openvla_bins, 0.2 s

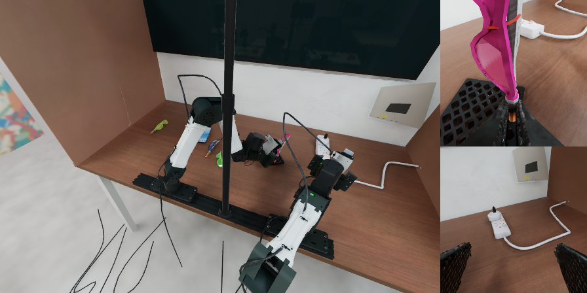R 426 68 700, 66 -39 65, 74 51 -44, 91. L 271 51 923, 84 10 53, 36 62 -69, 10. Camera 675, 0 -77 -63

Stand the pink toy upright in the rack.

128 128 128 128 128 128 255 129 128 129 128 128 128 0
